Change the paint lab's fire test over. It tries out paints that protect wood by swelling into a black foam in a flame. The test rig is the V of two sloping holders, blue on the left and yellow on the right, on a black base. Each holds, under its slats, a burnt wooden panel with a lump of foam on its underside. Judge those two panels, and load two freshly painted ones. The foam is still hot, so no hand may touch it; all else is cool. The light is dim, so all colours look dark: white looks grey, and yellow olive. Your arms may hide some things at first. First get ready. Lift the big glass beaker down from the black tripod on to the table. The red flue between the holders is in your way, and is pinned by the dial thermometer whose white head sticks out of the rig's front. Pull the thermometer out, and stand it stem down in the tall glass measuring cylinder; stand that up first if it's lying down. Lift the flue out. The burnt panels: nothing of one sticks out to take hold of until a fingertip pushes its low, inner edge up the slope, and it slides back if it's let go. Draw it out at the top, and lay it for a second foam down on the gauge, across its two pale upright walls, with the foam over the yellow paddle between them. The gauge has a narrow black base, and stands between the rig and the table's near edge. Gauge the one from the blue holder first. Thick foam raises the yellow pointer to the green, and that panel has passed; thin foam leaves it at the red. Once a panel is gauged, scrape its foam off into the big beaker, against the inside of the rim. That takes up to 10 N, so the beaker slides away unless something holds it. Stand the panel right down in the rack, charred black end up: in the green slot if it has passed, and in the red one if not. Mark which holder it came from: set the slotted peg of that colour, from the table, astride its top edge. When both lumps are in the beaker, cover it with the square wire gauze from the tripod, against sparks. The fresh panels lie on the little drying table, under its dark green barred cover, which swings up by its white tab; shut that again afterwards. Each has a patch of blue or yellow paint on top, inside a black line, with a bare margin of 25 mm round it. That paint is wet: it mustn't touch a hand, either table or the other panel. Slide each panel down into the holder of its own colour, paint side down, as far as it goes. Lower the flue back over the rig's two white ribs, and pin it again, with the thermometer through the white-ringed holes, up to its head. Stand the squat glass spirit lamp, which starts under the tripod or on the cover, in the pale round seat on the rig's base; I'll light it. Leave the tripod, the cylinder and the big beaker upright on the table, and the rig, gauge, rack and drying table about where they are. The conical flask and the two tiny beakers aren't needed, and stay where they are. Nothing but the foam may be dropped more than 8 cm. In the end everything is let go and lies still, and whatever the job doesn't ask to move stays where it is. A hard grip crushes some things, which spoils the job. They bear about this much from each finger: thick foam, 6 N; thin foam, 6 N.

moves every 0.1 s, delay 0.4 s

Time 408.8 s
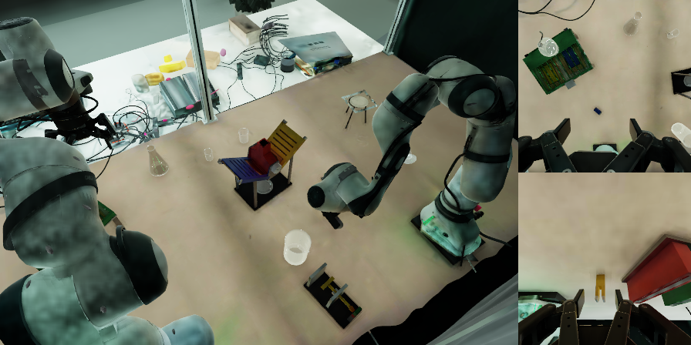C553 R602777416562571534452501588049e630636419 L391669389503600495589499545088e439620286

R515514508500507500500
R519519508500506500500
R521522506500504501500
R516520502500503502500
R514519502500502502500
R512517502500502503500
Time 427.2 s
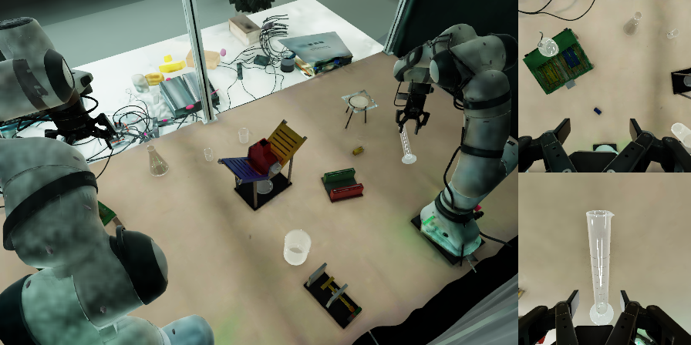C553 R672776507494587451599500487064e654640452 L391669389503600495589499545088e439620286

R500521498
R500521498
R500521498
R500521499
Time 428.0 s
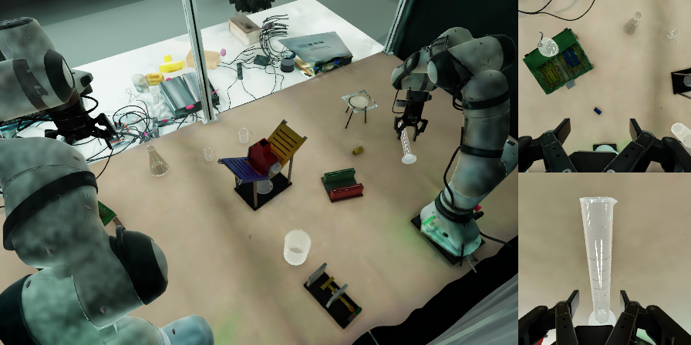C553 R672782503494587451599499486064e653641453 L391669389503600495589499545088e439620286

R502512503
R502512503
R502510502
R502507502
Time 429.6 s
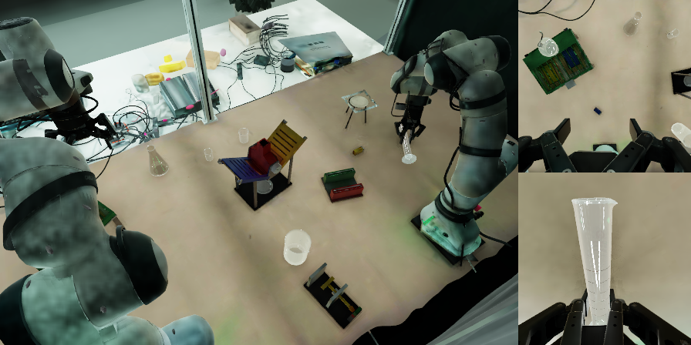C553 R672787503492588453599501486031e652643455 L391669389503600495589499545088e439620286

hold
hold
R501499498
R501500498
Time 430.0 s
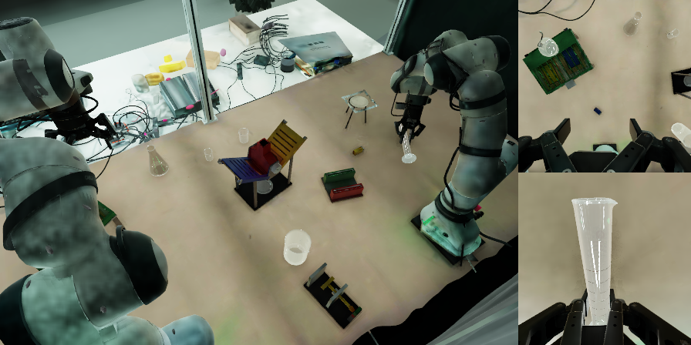C553 R672786504493588453599501486031e652643454 L391669389503600495589499545088e439620286

R501500498
R501500498
R501500498
R501500498
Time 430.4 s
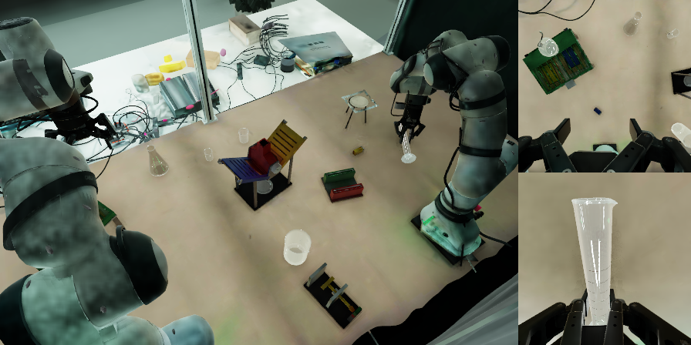C553 R672786504493588453599500485031e652643454 L391669389503600495589499545088e439620286

R501500498
R501500498
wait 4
R501475499
R500452499
R499439502503502498490
R496434505507505497490
R496446505511509493490
R497460501514511490490
R498471499516513488490
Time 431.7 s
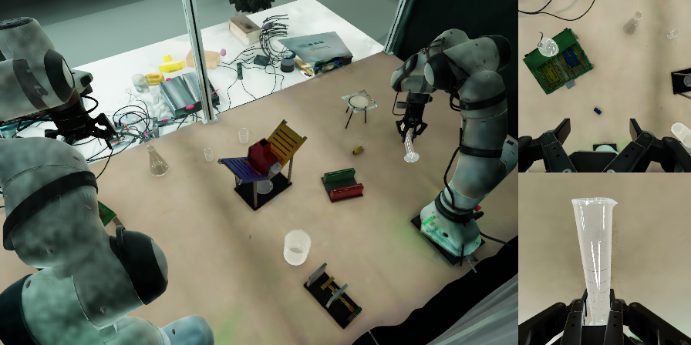C553 R674782503496587451599497486031e652641452 L391669389503600495589499545088e439620286

R498479501518514487490
R498480502518514487490
R498480503519514487490
R497479505519514487490
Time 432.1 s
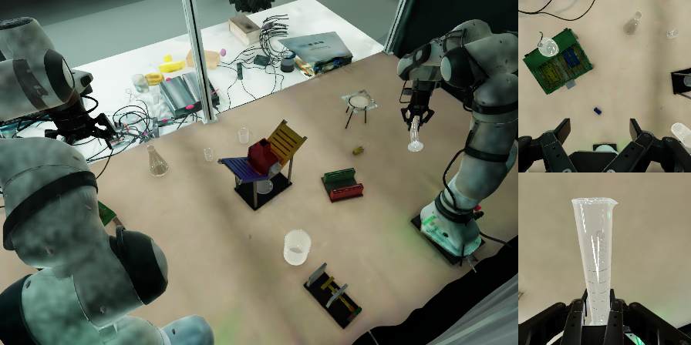C553 R676766506502591459597488478031e657632441 L391669389503600495589499545088e439620286

R496480505520514488490
R495481506520514489490
R496482506520514489490
R496483507520514489490
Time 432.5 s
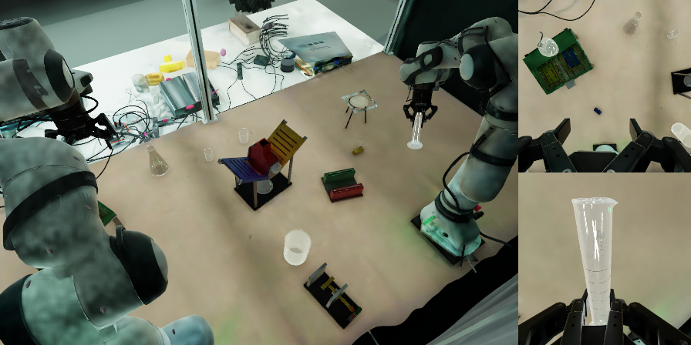C553 R679761507516595472589474463031e663626431 L391669389503600495589499545088e439620286

R496485507519514489490
R495487508519513489490
R495488508519513489490
R496490508519513488490
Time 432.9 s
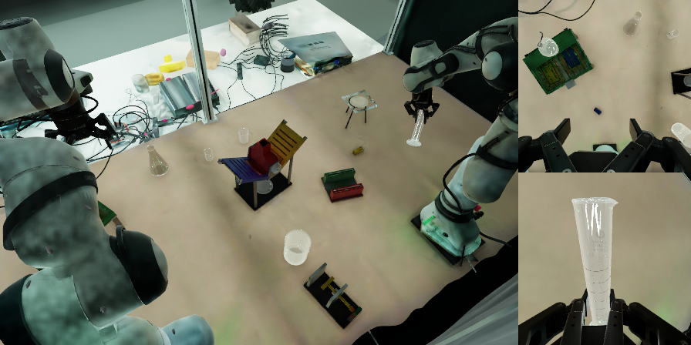C553 R681756509531594485577466446031e671622424 L391669389503600495589499545088e439620286

R497491508518513487490
R499492507517513486490
R501493506516513485490
R502495507516513484490
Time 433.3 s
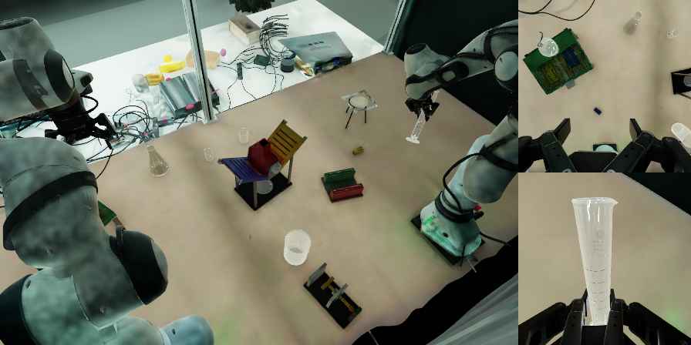C553 R683753511545589496562465430031e675621421 L391669389503600495589499545088e439620286

R503498508516513483490
R504500509516513482490
R504501511515513482490
R504500513515513481490
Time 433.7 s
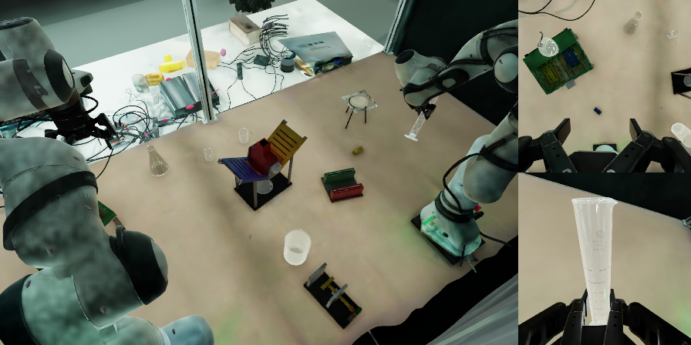C553 R684751512558581504546471416031e673621421 L391669389503600495589499545088e439620286

R504500515515513480490
R503500516516513480490
R503500516516513480490
R503501516516513480490
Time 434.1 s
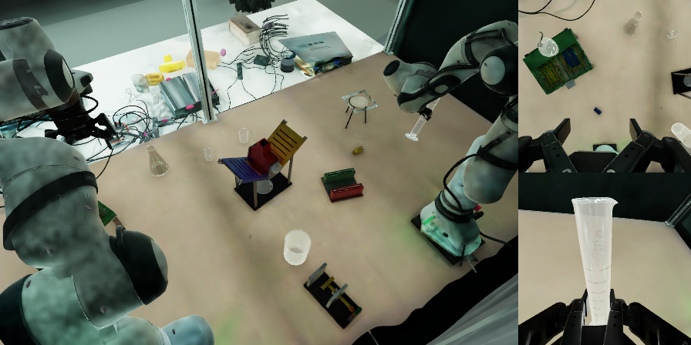C553 R686751512571570506529478407031e666622424 L391669389503600495589499545088e439620286

R503502515515514480490
R499502512510510485490e460527521
R496503509505506491490e474520516
R493504506502504496490
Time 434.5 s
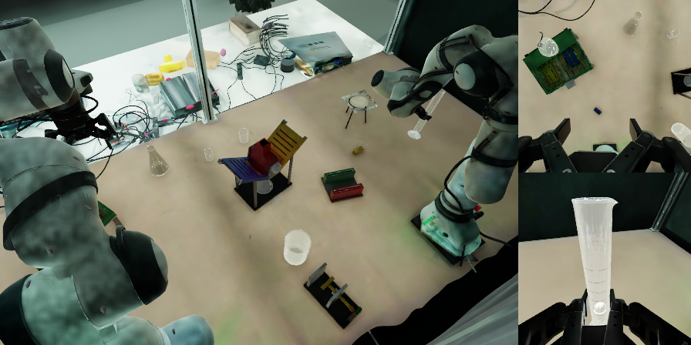C553 R689752514583555505512490401031e653627429 L391669389503600495589499545088e439620286

R495503503500503500490
R496502501499503502490
R496502500498503502490
R496502499498502502490
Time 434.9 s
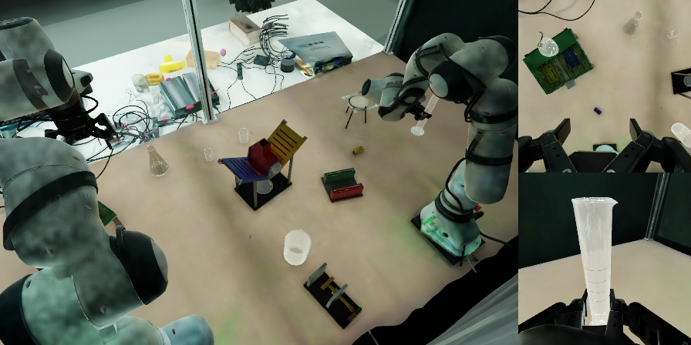C553 R690752517591541504504501400031e642633434 L391669389503600495589499545088e439620286

R496502499
R497502499
hold
hold
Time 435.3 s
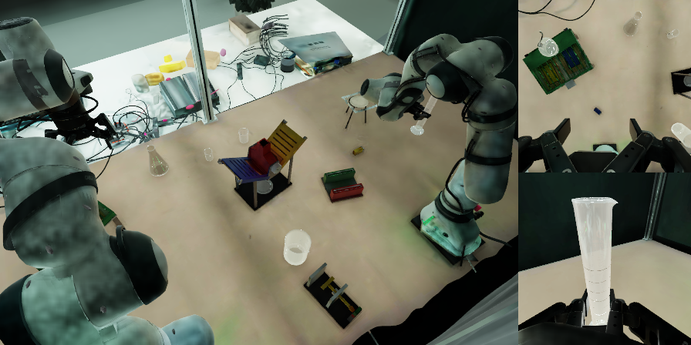C553 R690752518591541502502502400031e641634435 L391669389503600495589499545088e439620286

hold
hold
hold
R501511500
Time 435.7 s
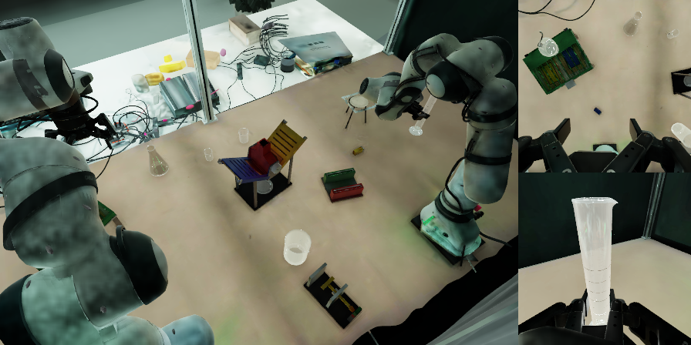C553 R689752517591542501501500400031e642635435 L391669389503600495589499545088e439620286

R501521500
R501528501
R500531503501500501490
R500527505
R499522506503500502490
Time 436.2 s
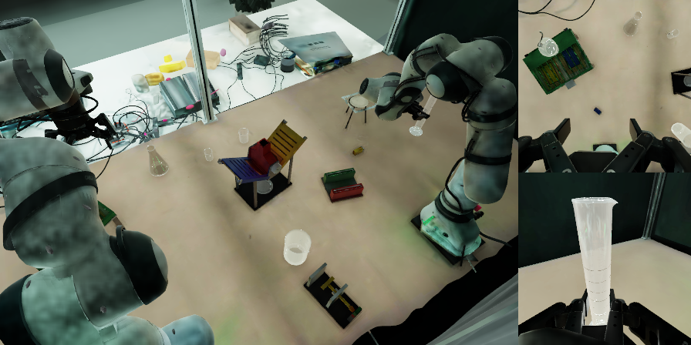C553 R689753517591542501501499400031e641635436 L391669389503600495589499545088e439620286

R499515506503500502490
R498510505503500502490
R498507504503500502490
R498505504503499502490
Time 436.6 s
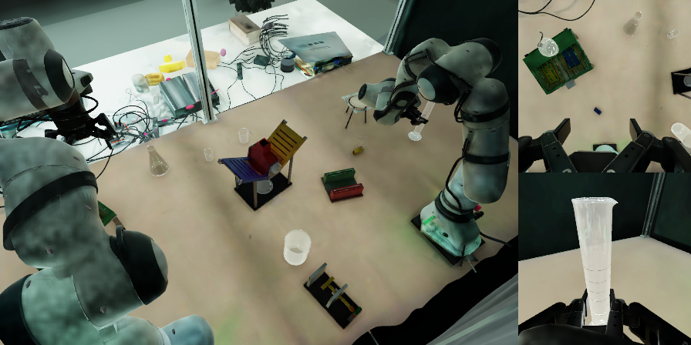C553 R689760516591541500501497400031e638639438 L391669389503600495589499545088e439620286

R498505503503499502490
R498505503503499502490
R499504502503500501531
R501503501502500501531
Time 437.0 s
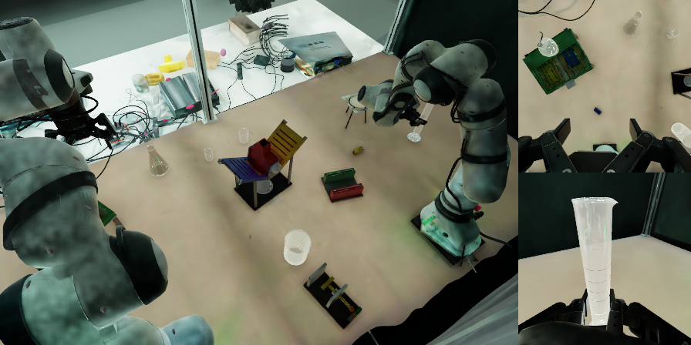C553 R689761517591541499501497400031e636640440 L391669389503600495589499545088e439620286

R501502500501500500531
R501501500500499500524
R501501500500499500515
R501501500500499500506
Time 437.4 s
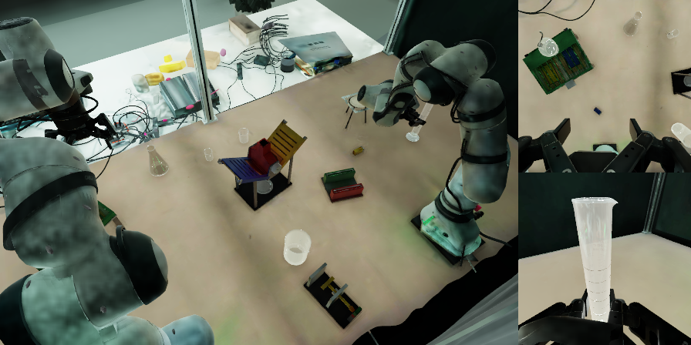C553 R689762517591542500501499400034e636640440 L391669389503600495589499545088e439620286

hold
hold
hold
hold
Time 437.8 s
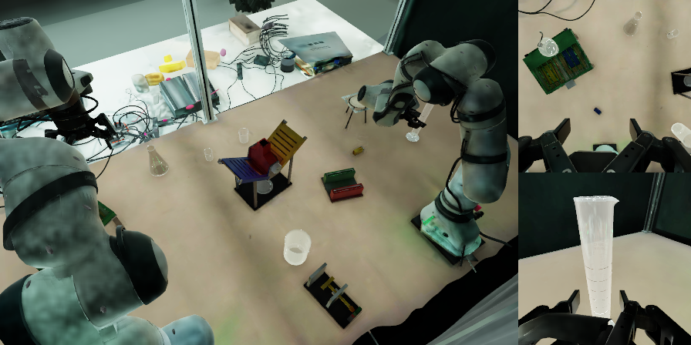C553 R689763518590543501501500400062e636641440 L391669389503600495589499545088e439620286

hold
hold
hold
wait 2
R486492499
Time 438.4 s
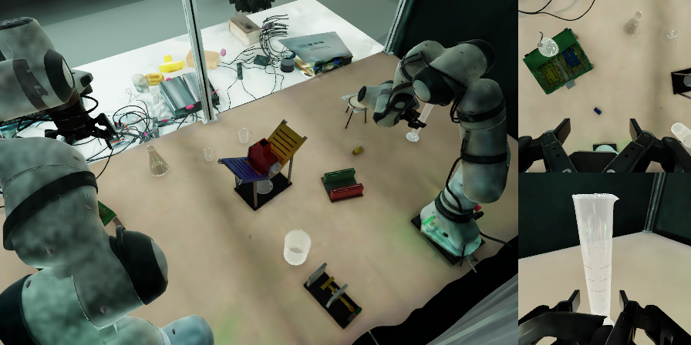C553 R689763517591542501501500400062e636641440 L391669389503600495589499545088e439620286

R473486498
R459480498
R462480496
R458480488498498501500
R458483480496494501500
R455483474495491502500
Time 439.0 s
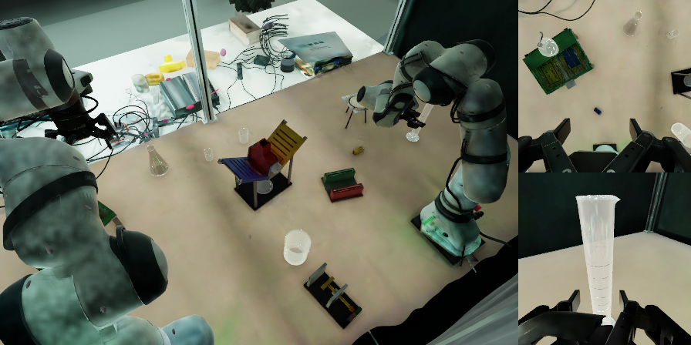C553 R687762518590543503503500400062e636640439 L391669389503600495589499545088e439620286

R454483468493488502500
R456482465493486501500
R458482464492484501500
R472484471494488501500
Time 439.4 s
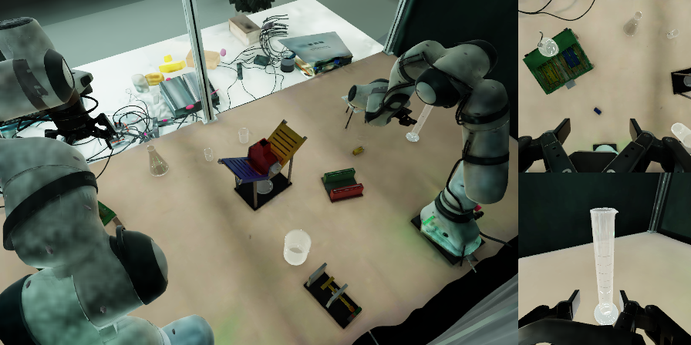C553 R675759518590543508508501400062e636638435 L391669389503600495589499545088e439620286

R473484472493488501500
R473484472493487501500
R467483470493485501500
R475485474494488500500
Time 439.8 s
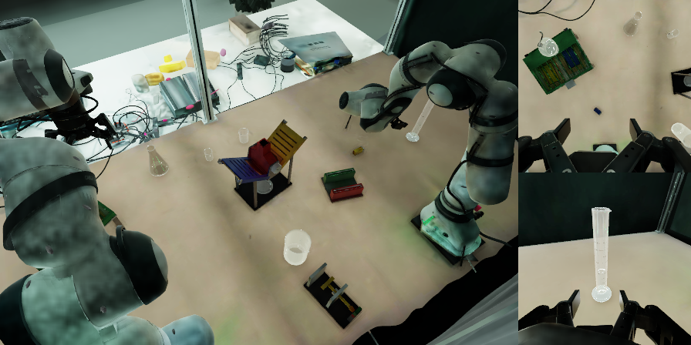C553 R661756511587545519522498403062e638633428 L391669389503600495589499545088e439620286

R473484473494487500500
R472484472494486499500
R467483470493484499500
R475485475495488499500
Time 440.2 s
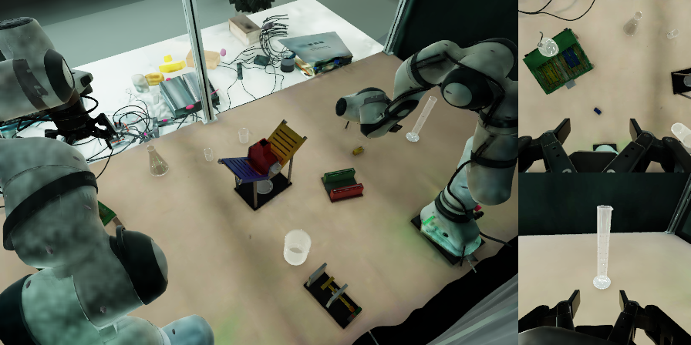C553 R651755505583548528535495407062e642629423 L391669389503600495589499545088e439620286

R474484475495488499500
R473484475494486499500
R468483472493484499500
R477485477495488499500
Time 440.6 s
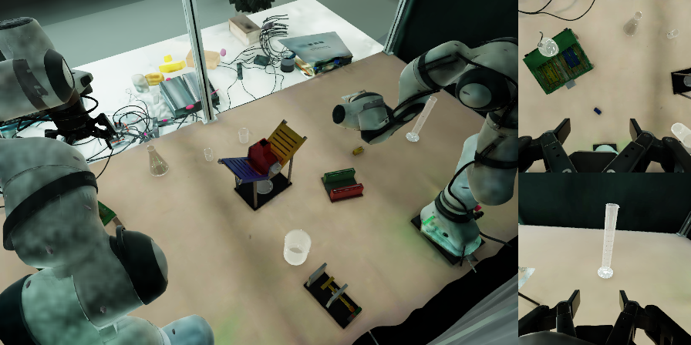C553 R641753499577551538548492413062e646626419 L391669389503600495589499545088e439620286

R476484476495487499500
R474484475495486499500
R469484472494484499500
R477486477495488499500
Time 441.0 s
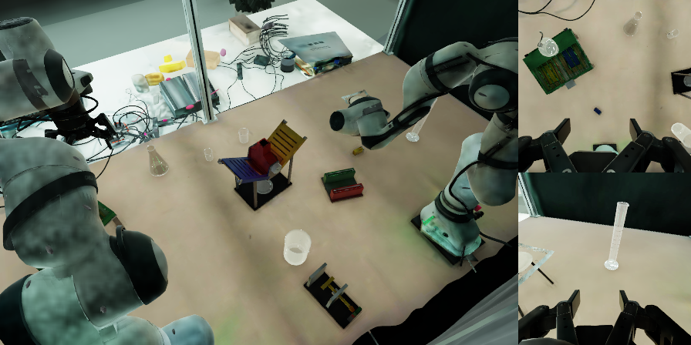C553 R631751493571554546560490420062e650624415 L391669389503600495589499545088e439620286

R475486476495487499500
R474487476495486499500
R468486473494483499500
R476489478495487499500
